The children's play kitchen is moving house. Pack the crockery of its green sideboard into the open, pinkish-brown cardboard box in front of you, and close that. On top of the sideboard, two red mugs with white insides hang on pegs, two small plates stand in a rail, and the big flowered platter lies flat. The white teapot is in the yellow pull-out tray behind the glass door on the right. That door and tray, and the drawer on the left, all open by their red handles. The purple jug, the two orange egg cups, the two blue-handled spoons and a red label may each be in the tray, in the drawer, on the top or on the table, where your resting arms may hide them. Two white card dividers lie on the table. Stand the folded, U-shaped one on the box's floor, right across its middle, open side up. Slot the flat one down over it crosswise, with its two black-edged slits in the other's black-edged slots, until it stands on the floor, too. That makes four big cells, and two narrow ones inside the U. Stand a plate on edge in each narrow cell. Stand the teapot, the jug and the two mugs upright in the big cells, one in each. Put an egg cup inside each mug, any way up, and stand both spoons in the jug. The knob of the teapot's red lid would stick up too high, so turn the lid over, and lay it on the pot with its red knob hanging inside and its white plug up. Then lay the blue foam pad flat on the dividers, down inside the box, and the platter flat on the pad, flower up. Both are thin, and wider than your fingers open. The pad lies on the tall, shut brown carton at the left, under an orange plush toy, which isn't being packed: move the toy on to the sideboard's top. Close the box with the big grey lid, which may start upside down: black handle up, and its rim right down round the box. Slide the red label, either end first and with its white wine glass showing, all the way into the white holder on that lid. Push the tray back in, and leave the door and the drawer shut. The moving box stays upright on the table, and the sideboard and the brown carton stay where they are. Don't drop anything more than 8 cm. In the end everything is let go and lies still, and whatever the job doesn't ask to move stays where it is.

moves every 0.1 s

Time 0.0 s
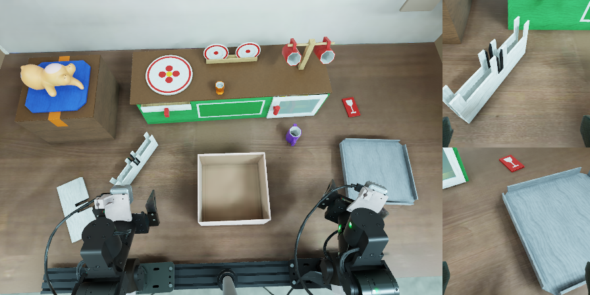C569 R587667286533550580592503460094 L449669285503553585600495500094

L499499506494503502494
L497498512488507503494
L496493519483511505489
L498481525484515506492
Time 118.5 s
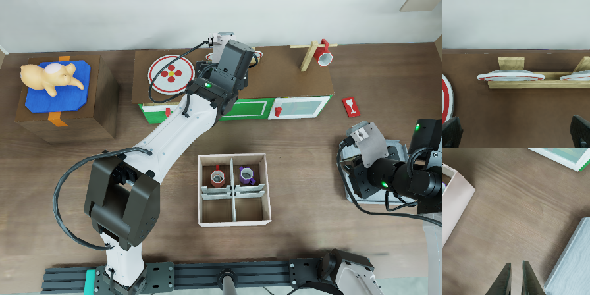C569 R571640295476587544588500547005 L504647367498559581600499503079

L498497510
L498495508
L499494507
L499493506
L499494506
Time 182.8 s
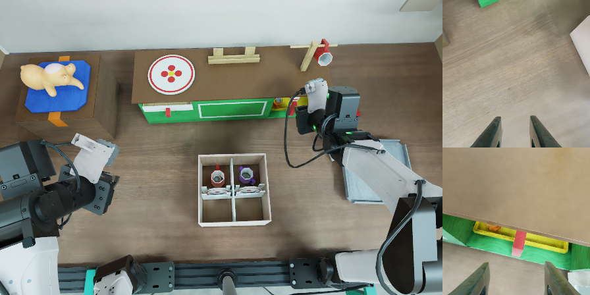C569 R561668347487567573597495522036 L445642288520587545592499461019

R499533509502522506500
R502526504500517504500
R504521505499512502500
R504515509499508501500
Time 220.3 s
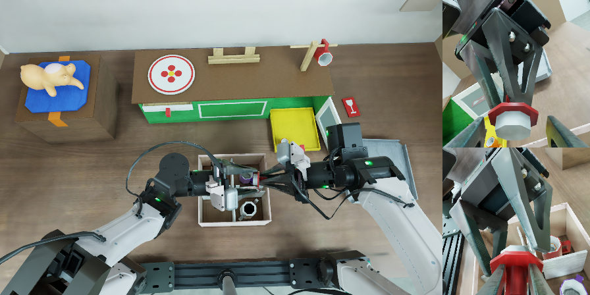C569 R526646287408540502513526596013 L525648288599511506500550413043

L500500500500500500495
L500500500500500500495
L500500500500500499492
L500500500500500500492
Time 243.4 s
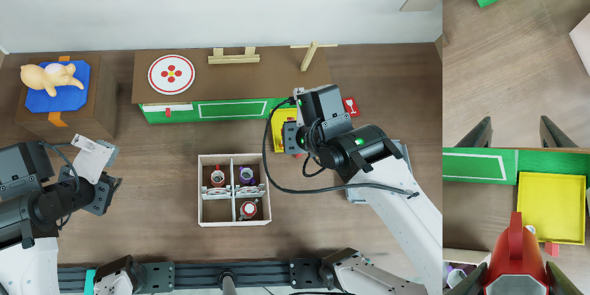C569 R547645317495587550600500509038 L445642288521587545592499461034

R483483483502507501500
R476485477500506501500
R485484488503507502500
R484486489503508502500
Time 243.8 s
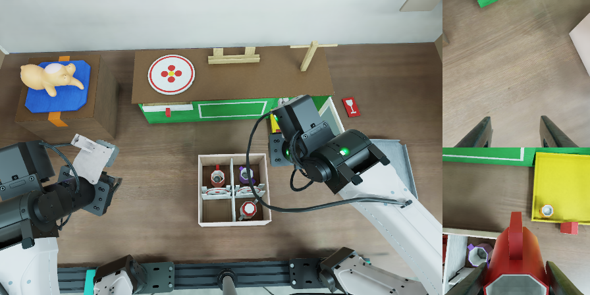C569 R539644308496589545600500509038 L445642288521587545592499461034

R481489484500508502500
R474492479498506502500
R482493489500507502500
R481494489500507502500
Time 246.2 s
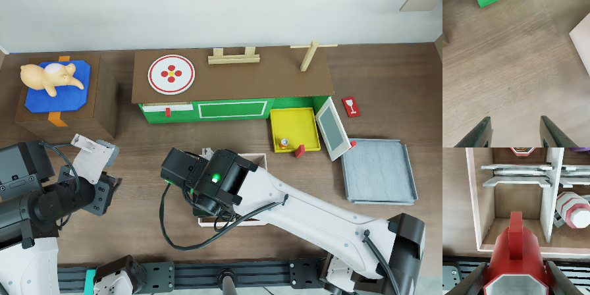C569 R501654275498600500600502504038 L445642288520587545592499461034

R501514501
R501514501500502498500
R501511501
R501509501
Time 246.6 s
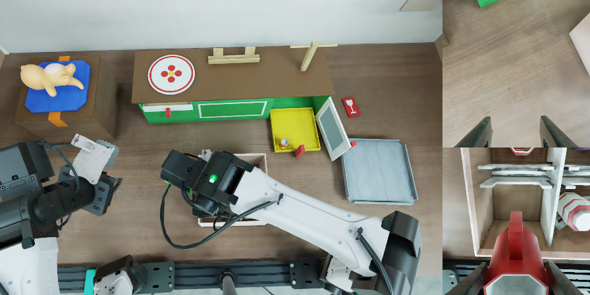C569 R501656275499600500600501504038 L445642288520587545592499461034

R501507501
R502506501
R501506501
R501506501
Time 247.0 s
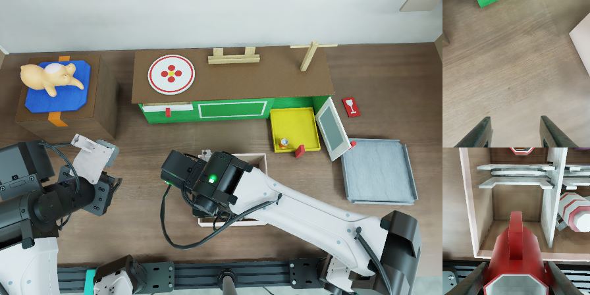C569 R501657275499600499600501503038 L445642288520587545592499461034

R502504501
R501502501
hold
hold
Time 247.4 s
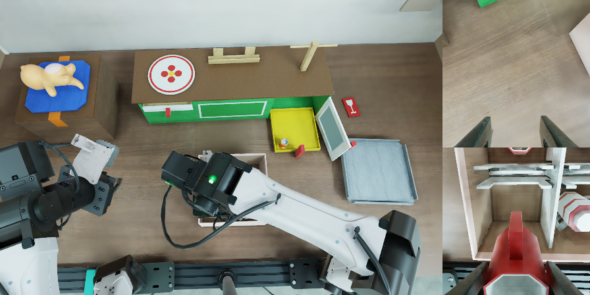C569 R501658275500600499600500502038 L445642288520587545592499461034

hold
R500509501
R500518502
R503526501500500498500
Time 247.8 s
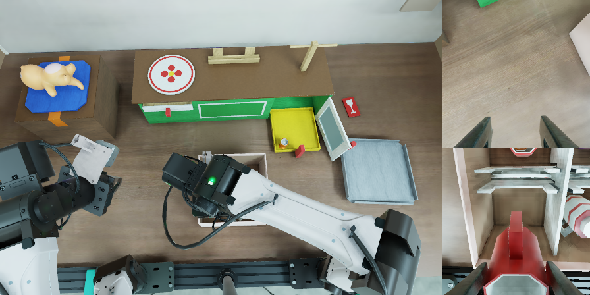C569 R501661275499600500600501502038 L445642288520587545592499461034

R506529501
R505530501
R505531501
R503529502
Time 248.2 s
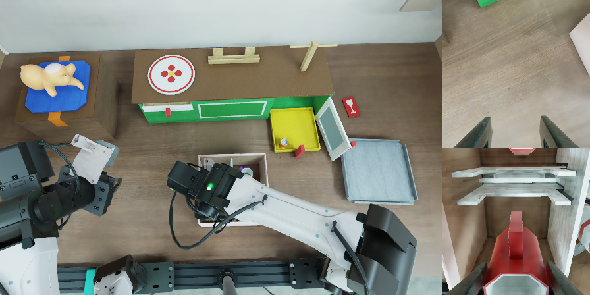C569 R501672275499600500600501502038 L445642288520587545592499461034

R504525501
R503520502
R503512502
R502510502
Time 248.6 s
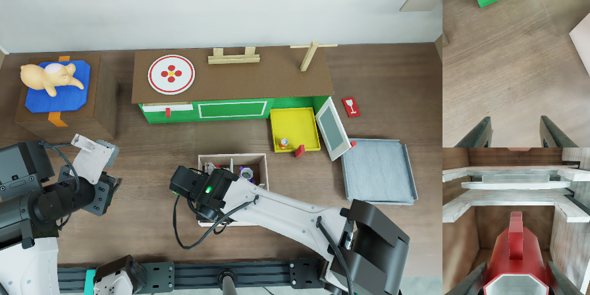C569 R502678275500600500600500502038 L445642288520587545592499461034

R501509502
R501510502
R502510502
R502509503
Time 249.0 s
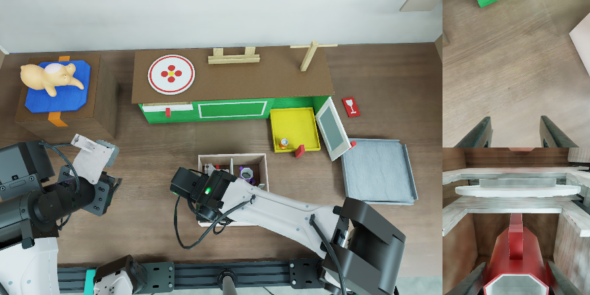C569 R501681275500600500600500502038 L445642288520587545592499461034

R501509503
R501508502
R502506502
R502503502
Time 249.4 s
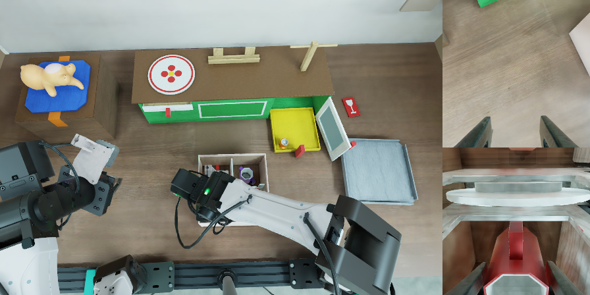C569 R501684275500600499600500502038 L445642288520587545592499461034

R502501503
R502500502
R501500502
R501500502
R501500502
R501500502
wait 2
R501500501500501500514
R500500501500501500507
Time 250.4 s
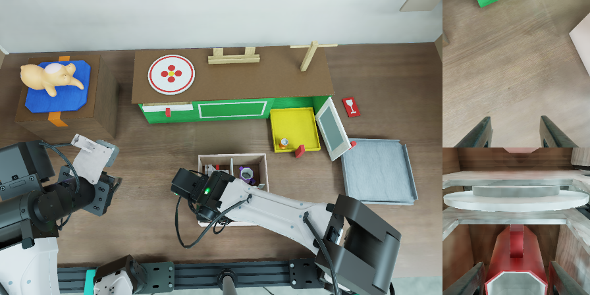C569 R501684275501600500600499502045 L445642288520587545592499461034

hold
hold
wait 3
R499489500502500503500
R498479501504500507500
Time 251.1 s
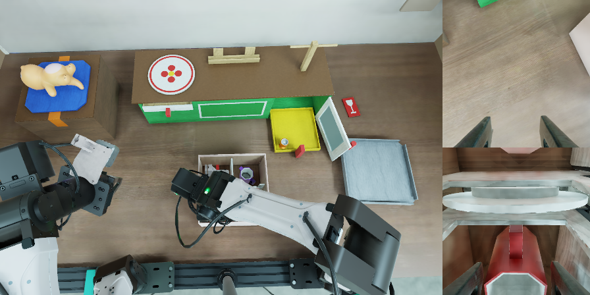C569 R501684275501600500600499502045 L445642288520587545592499461034

R498465501504500507500
R498453501504500506500
R495446502503500506500
R489443505504500508500
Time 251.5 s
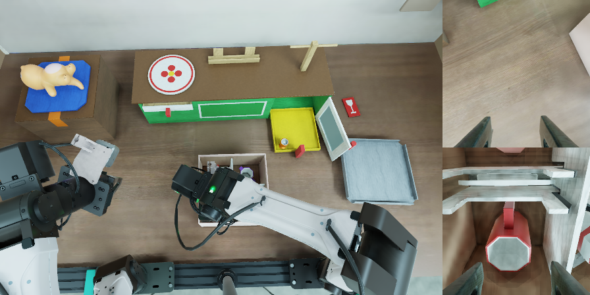C569 R503674275500600501600500502045 L445642288520587545592499461034

R497445513504508507500
R507448520503515506500
R517459528503517505500
R521468531503516506500
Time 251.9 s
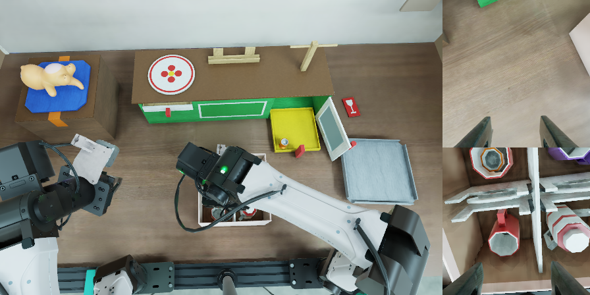C569 R508663282500600501599500488045 L445642288520587545592499461034

R523474531503513505500
R516478522503509505500
R516480522503507505500
R519481525503506504500
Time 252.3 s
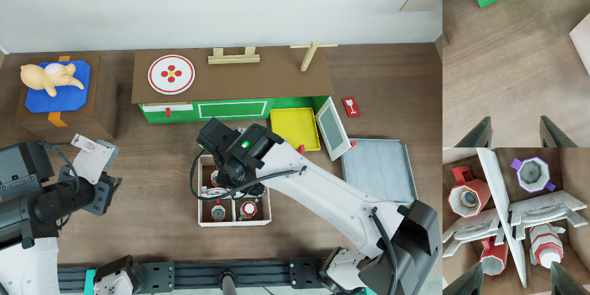C569 R516661290500600501597500474045 L445642288520587545592499461034

R524481530503507504500
R516482523503504505500
R517484522503503504500
R519486524503503504500
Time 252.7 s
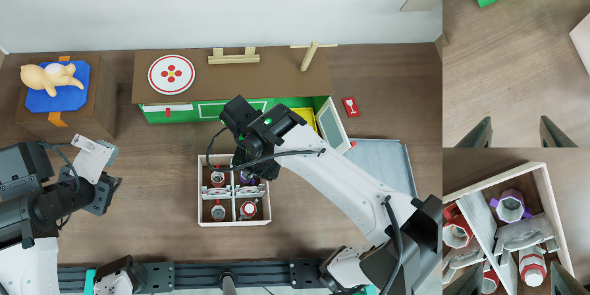C569 R525659299500600501594500465045 L445642288520587545592499461034

R524487529502505504500
R516488522502503503500
R515492523501503503500
R518496525500504502500
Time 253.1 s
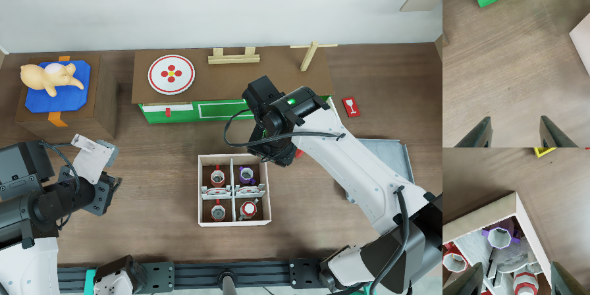C569 R533658307500600503590501457045 L445642288520587545592499461034

R524498530500506502500
R516496522501503502500
R515498522501503502500
R517499526501505502500
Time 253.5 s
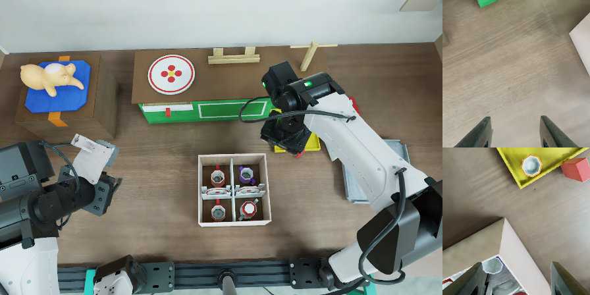C569 R542659315501600502586500450045 L445642288520587545592499461034

R523502531501508502500
R516500524501506502500
R512504520501507502500
R509506520502509502500
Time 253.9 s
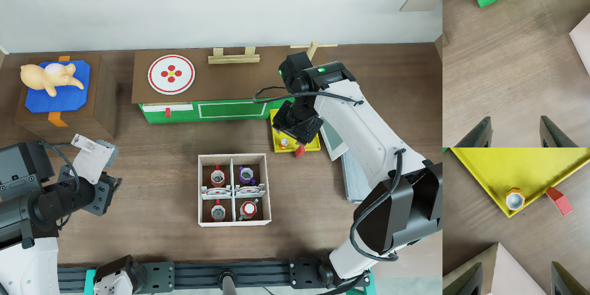C569 R550663322501600500581499441045 L445642288520587545592499461034

R510509520502511501500
R509507517501511501500
R503506513502507501500
R500505510503504502500
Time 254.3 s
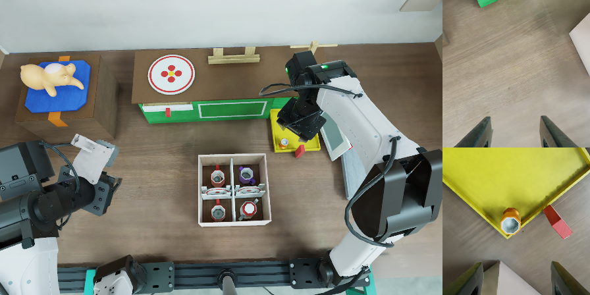C569 R553667326502600499575498434045 L445642288520587545592499461034

R497505506502502501500
R498507501
R499510499
R499511498
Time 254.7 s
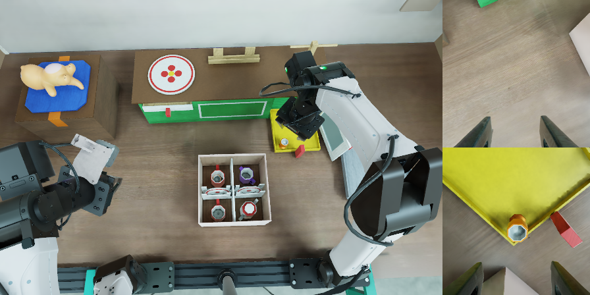C569 R553668327501600501575500434045 L445642288520587545592499461034

R499511498
R499509498
R499506498
R499504498
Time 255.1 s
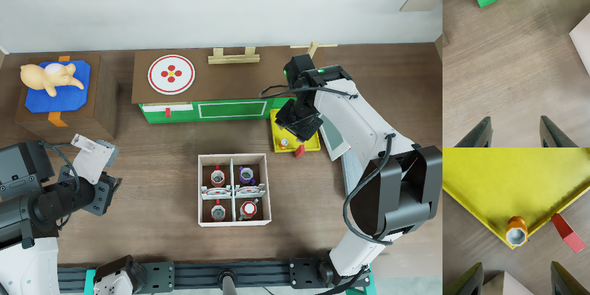C569 R553671327501600501575500434045 L445642288520587545592499461034

R499502499
R499502499
R499502499
R499502499
R499502499
R499502499
hold
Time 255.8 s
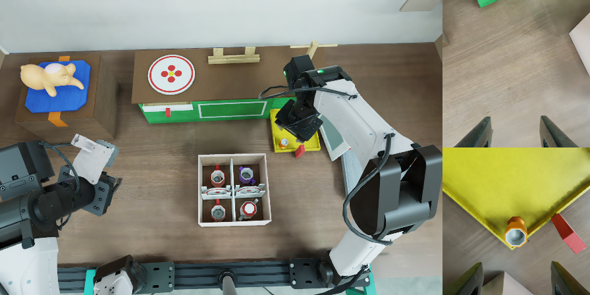C569 R553671327501600500574499433045 L445642288520587545592499461034

hold
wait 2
R498508500
R497516499499500502500
R497522497
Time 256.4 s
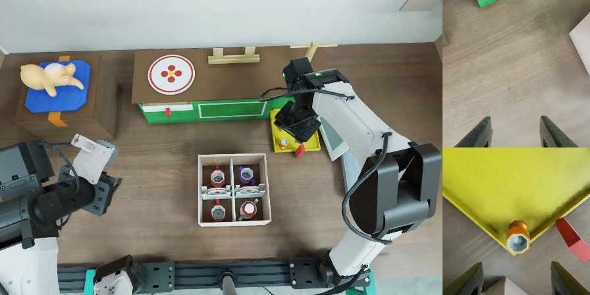C569 R553675327501600501574500433045 L445642288520587545592499461034

R497522497
R498514498
R498511498
R498510499
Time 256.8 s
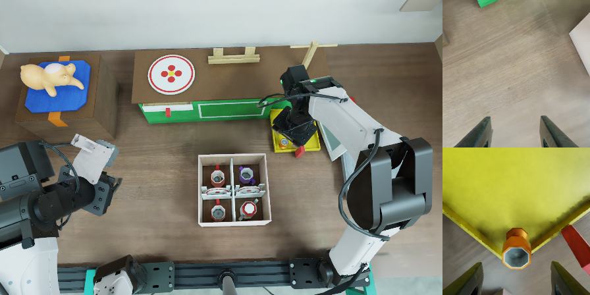C569 R553680327500600500574500433045 L445642288520587545592499461034

R499511499
R499508499
R498507499
R498507500
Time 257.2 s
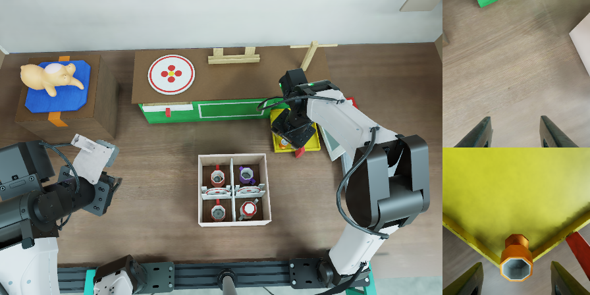C569 R553683327500600500574500433045 L445642288520587545592499461034

R499508499
R499509499
R499507499
R499503499
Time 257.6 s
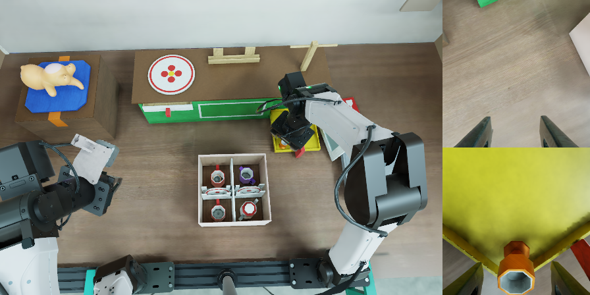C569 R553686327500600500574500433045 L445642288520587545592499461034

hold
hold
hold
R498500500500501501495
R499500500500501501495
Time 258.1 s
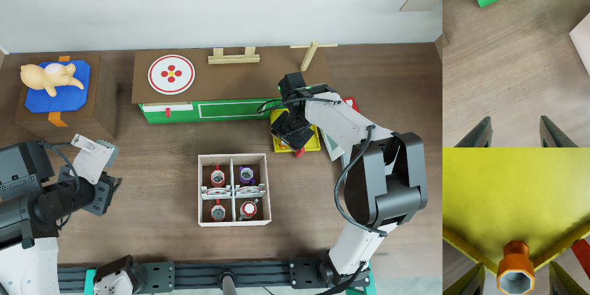C569 R553686327500600500574500433042 L445642288520587545592499461034

R499499500500501501494
R499500500500500500494
R500500500500500500494
R500500500500500500494
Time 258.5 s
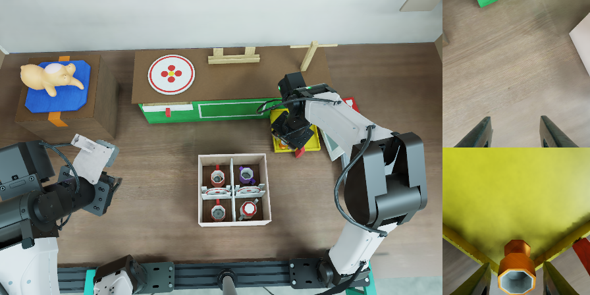C569 R552686327499600500574500433034 L445642288520587545592499461034

R500499500500500500494
R500499500500500500494
R500499500500500500494
R500500500500500500494
